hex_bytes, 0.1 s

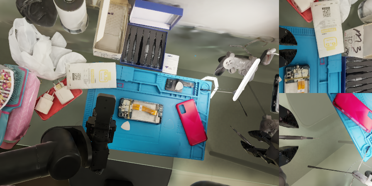R 561 961 -76, -31 91 28, 67 0 74, 39. L 17 911 28, 7 89 45, 99 0 -15, 8. Camera 1001, 15 98 10, 99 -15 0

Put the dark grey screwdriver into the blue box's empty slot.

7F780282E800800800B00800800800800800800EC6
